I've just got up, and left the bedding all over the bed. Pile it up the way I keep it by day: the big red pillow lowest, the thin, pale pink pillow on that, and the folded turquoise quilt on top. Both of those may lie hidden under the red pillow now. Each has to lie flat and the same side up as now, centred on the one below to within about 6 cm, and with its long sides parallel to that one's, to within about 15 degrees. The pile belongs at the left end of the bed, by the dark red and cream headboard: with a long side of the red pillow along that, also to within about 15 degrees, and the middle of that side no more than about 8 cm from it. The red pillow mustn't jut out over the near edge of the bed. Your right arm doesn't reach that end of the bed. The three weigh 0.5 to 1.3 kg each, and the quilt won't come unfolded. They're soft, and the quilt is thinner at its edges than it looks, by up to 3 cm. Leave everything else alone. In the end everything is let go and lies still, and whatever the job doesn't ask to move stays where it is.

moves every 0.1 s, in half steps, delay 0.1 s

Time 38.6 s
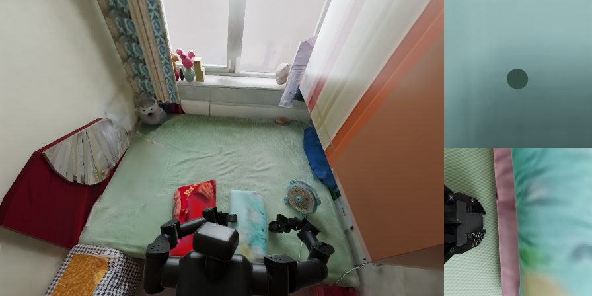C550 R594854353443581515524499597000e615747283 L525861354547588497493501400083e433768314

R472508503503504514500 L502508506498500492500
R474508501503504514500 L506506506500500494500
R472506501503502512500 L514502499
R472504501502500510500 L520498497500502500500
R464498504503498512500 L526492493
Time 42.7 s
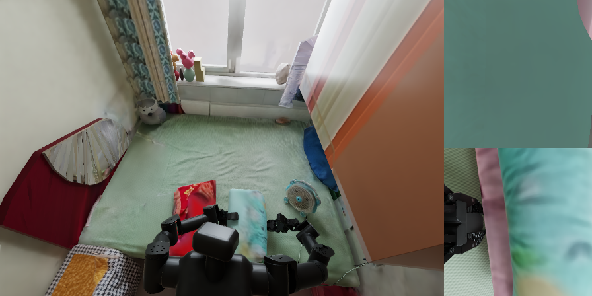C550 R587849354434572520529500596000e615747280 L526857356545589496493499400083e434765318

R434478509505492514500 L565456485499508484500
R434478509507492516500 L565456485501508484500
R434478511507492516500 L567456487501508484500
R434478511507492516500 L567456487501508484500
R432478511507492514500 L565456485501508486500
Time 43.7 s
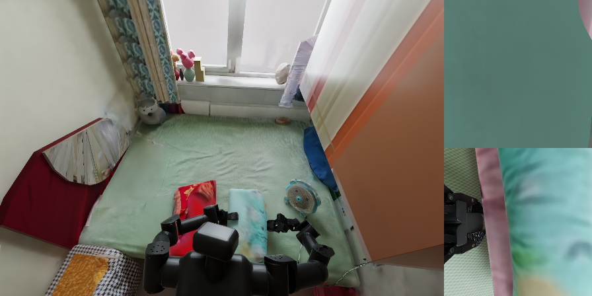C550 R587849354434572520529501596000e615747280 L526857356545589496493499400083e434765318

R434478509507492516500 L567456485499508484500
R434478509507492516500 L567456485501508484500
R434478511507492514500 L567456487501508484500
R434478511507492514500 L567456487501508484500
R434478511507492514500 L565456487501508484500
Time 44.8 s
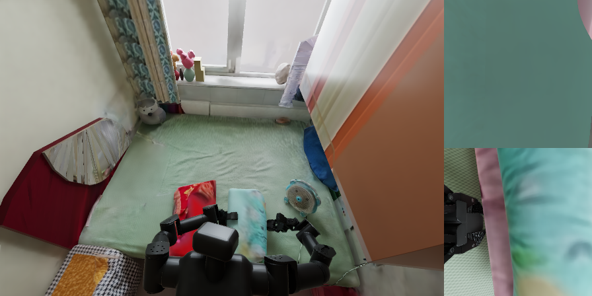C550 R585847355434573520529501596000e617745279 L524855356545589496493499400083e432765318

R397432517507492516500 L532414495501508484500
R389424517507490516500 L526410497501508486500
R383422517507490516500 L522408497501508486500
R379418520507490518500 L518408499501508484500
R379414518507490518500 L516408499501508484500
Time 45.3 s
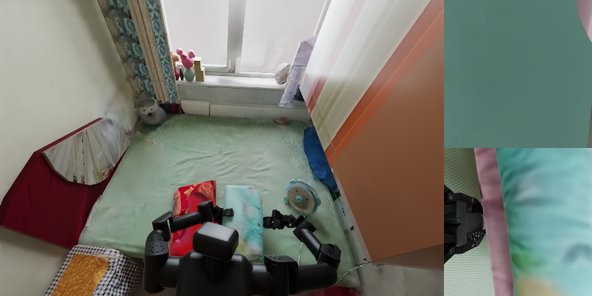C550 R577837357435573520529500596000e621738277 L516844357545589496494498400083e422761319

R377416518507490518500 L514410499503508484500
R375416516507490518500 L512414499503508484500
R371424514505490518500 L506424498501508486500
R368430512505490520500 L504432498501510486500
R363438514505490520500 L498444500503510486500
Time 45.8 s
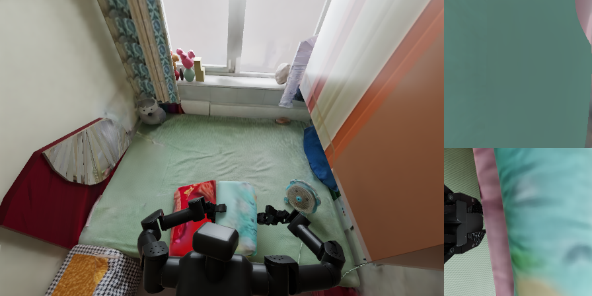C550 R565827360435574520530500595000e623734277 L504834360545589497495498400083e410756318

R357446515505490520500 L492454500503508486500
R353450515507488518500e477542521 L490460498501508486500
R352454511505488518500e473546523 L490466498501510486500
R352454509505488520500 L490468496501510486500e471494479
R352454507505488520500 L490470496499508486500e473496477
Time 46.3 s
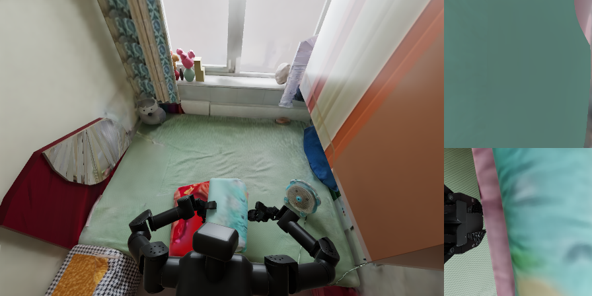C550 R549825365436574520530500595000e620739281 L488831364546589498496500400083e399750315

R352452509507488518500 L490472496499508486500
R352452507505488518500 L490474498501510488500
R352452505505488520500 L490476496501510488500
R352452505505488520500 L490476496499510486500
R352450503505488518500 L488478495499508486500
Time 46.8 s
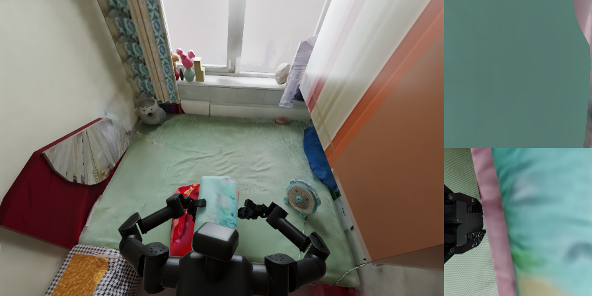C550 R532826369435573521531500595000e614745288 L471831368546589499497500400083e390746309

R352448503505486518500 L490478494499508486500
R352446503505486518500e446542535 L490478496499508486500
R352448503505488520500e443542533 L490478498499508486500
R354448501505490520500 L494478498499510486500
R356448501505488518500 L494478498499510486500e493502486
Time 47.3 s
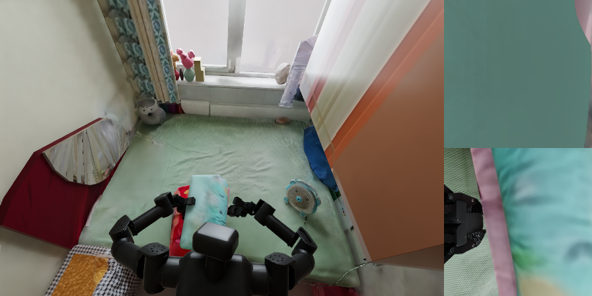C550 R514825373435573521530500595000e604753295 L453831371546589499498500400083e384742304

R356446503505488518500 L494480498499508486500e495504486
R358446503505488518500 L496480500499508486500
R356446501505488518500 L496482502499510486500
R356446501505488518500 L496482502499510486500
R358446499505488518500 L496482502501508486500
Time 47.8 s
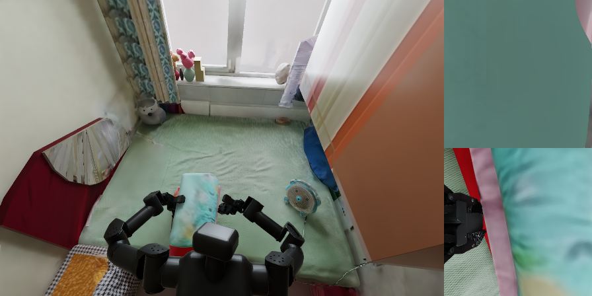C550 R497825377435573521530499595000e593757302 L436831374545589499499500400083e381739301

R364444498505488518500 L502484502501508486500
R386446495505488518500e445516519 L524484497499508484500
R394450493505488518500e451516512 L532488499499510484500
R395454491503490518500 L534490498501510484500
R396454493505490518500 L536492500501510486500
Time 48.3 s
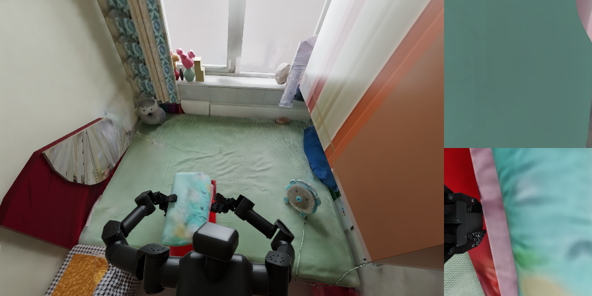C550 R485825379435573521530499596000e582760307 L423832376545589499499499400083e379738300

R408452492505490518500 L548490500501510486500
R411452490505488518500 L552490500501510486500
R414452492505488516500 L554490501501510486500
R411452490505488516500 L554490501501510486500
R413452488505490518500 L556488501501510486500
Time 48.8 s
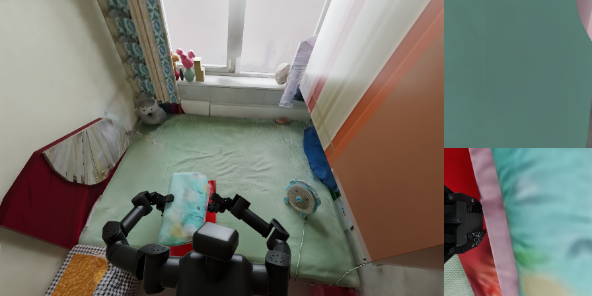C550 R479827380435573520529500596000e577761309 L418834376545589499500499400083e380739300

R415450488507490518500 L560488501503512486500
R417452488507490518500 L562488501503512486500
R417454488505488518500 L562492501501512484500
R417454486505488518500 L564492501501510484500e516522507
R421450486505488518500 L566488501503510486500
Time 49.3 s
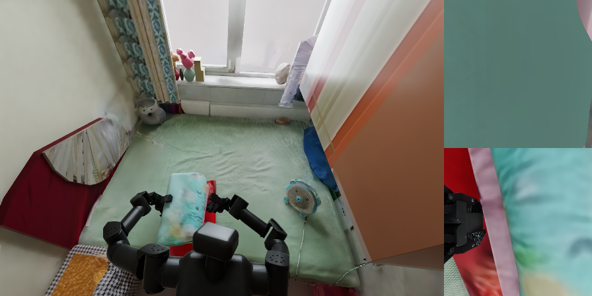C550 R477829381435573520530500595000e575762309 L416836376545589499500499400083e381739301

R421444486505490518500 L568484501503510486500
R421444484505490518500 L570484501501510486500
R421444484505488518500 L568484501501510486500
R421444484505488518500e486496511 L570484501501512486500
R423442484505488518500 L570484501503512486500
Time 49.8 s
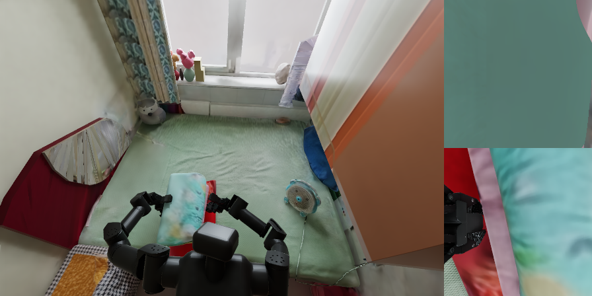C550 R477830381435573520530500595000e574762309 L415836376545589499500499400083e381740301

R423440484505488518500 L570482501503510486500
R425440483505488518500 L572482501503510484500
R423442482505488520500 L572482499501512484500
R423442482505490520500 L572482499501512484500
R425442483505490520500 L572482501503510486500
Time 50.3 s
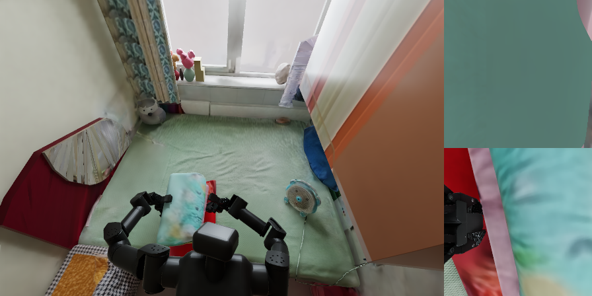C550 R476830381435573521530499596000e574761310 L415836376545589499500499400083e381740301

R425440483505488518500 L572482501503510486500
R423440484505488518500 L572482501503510484500
R423438482505488520500 L570482499501510484500
R423440482505488520500 L570482499501510484500
R423440482505488520500 L570482499501510486500
R423438482505488520500 L570482501503510486500
R423438482505488520500 L570482501503510484500
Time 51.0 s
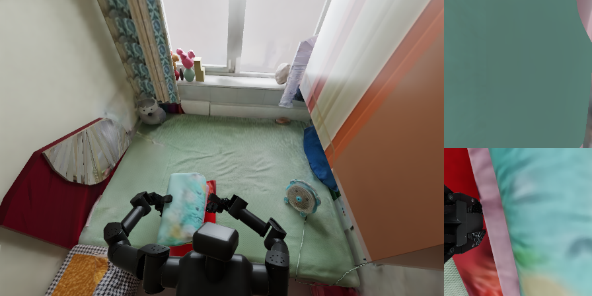C550 R477831381435573521530499595000e574761310 L416836376545589499500499400083e381740301

R421438482505488520500 L568482501501510484500
R421438482505488520500 L568482501501510486500
R421438484505488520500 L568482501503510486500
R421438484505488520500 L568482503503510486500
R421438484505488520500 L568482501503510486500
R423442482505488520500 L572488501503512486500
R427444479505490520500 L574496501503512486500
R433452477505492518500 L580510500501514486500
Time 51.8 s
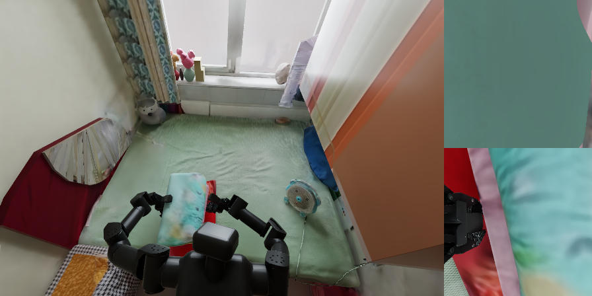C550 R477831381435573521530499595000e574762310 L416837376545589499500499400083e381741301

R435454477505492518500 L582518500501514484500
R429448477505490520500 L578512500501512486500
R425446479505490520500 L574508499501512486500
R425446483505490522500 L572504503503512486500
R423446484507490522500 L572504503503512486500
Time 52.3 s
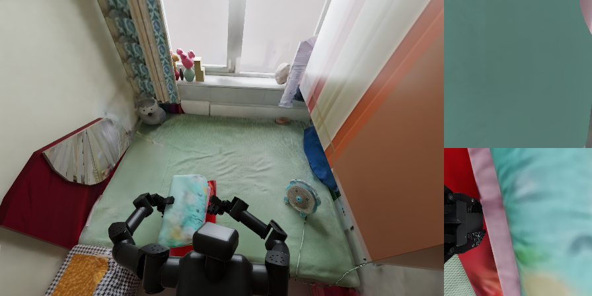C550 R479834379437574522532500595000e575763308 L418843376546589497497498400083e385744303

R425446485507490520500 L574500503503510486500
R425446487505490520500 L574492505503510486500
R423446488505490520500 L572492505503510486500
R423450486505490520500e486496511 L570494503503510486500
R421452486505488520500e486496511 L570496503503510486500
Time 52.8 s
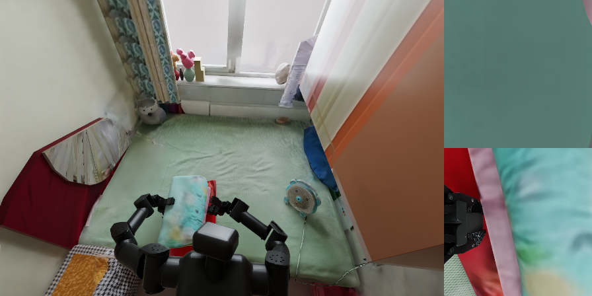C550 R479836379436573523533499595000e576763307 L418846376545589497497498400083e386746304

R425452485505488518500 L572494505503512486500
R427452483505490518500 L574492505503512484500
R427454485505490518500 L572490505503512484500
R427452485503490518500 L572486505503512486500
R427452485503490516500 L572484505503510486500
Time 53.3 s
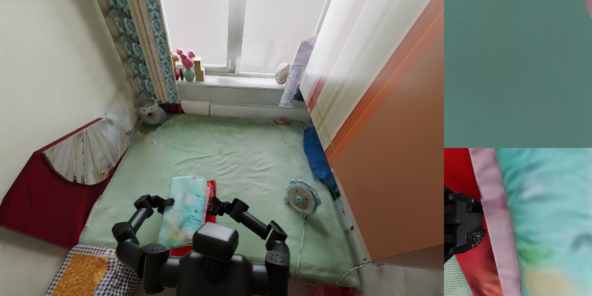C550 R478836379435573523532499595000e576763307 L417849375545589497497498400083e388747305

R427450485505490516500 L572484505503510486500
R427450485505490516500 L570484505503510486500
R427450485505490516500 L570484505503510486500
R427450485505490516500 L572484505503510486500
R427450485505490516500 L572484505503510486500
R427450485505490516500 L572484505503510486500
R427450485503490516500 L572484505503510486500
R427450485503490516500 L572484505503510486500
R427450483505490516500 L572484507503510486500
R427450483505490516500 L572484505503510486500
R427450483505490516500 L572482505503512486500
R427450483503490516500 L572484505503512486500
R427452483503490516500 L570486507503510486500
R427454483505490516500 L570488505503510486500
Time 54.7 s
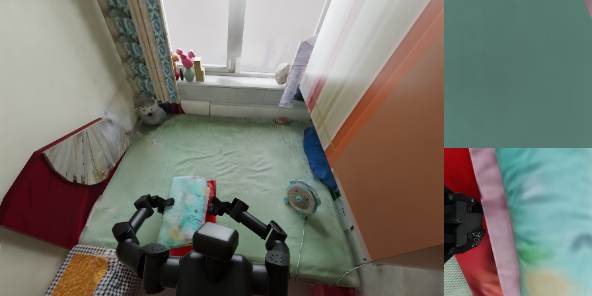C550 R478837379435573522532499595000e575763308 L417849375545589497497498400083e388748305

R427456483505490518500 L570490505503510486500
R425458483503490518500 L568490505503512486500
R425458483503490516500 L570490507505512486500
R427454483503490516500 L570488507505510486500
R429454483503490516500 L570486505503510486500
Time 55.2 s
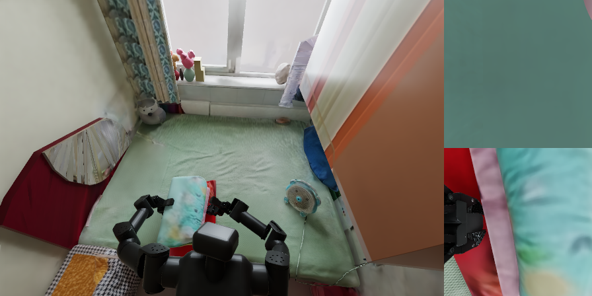C550 R478837379435572522532499595000e575763308 L417850376546589497497498400083e389748305

R429454483503490516500 L570486503503510486500
R429454483505490516500 L570486503503510486500
R429454483505490516500 L570486503503512486500
R429454483505490516500 L570486503503512486500
R429454483503490516500 L570486503503510486500
R429454483503490516500 L572486503501510486500
